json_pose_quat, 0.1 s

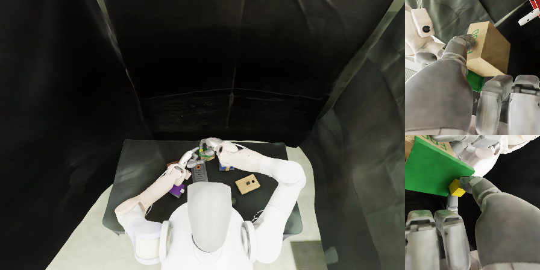R 507 25 257, 0 58 -81, -100 1 1, 14, tips -42 -85 196, -40 -106 195, -22 -78 97, -3 -80 91, 16 -85 80. L 503 5 202, 13 -99 -9, 99 13 0, 52, tips -50 67 198, -49 132 199, -25 78 97, -3 80 93, 15 86 83. Camera -113 10 1352, 56 0 -83, 0 -100 -1
{"right": {"position": [0.507, 0.025, 0.257], "rotation": [0.214, -0.670, 0.677, 0.216], "gripper": 0.014, "thumb": [-0.042, -0.085, 0.196], "index": [-0.040, -0.106, 0.195], "middle": [-0.022, -0.078, 0.097], "ring": [-0.003, -0.080, 0.091], "little": [0.016, -0.085, 0.080]}, "left": {"position": [0.503, 0.005, 0.202], "rotation": [0.509, 0.487, 0.553, -0.445], "gripper": 0.052, "thumb": [-0.050, 0.067, 0.198], "index": [-0.049, 0.132, 0.199], "middle": [-0.025, 0.078, 0.097], "ring": [-0.003, 0.080, 0.093], "little": [0.015, 0.086, 0.083]}}

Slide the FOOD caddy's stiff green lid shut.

{"right": {"position": [0.507, 0.021, 0.255], "rotation": [0.213, -0.670, 0.678, 0.217], "gripper": 0.000}, "left": {"position": [0.503, 0.009, 0.203], "rotation": [0.510, 0.486, 0.553, -0.445], "gripper": 0.007}}
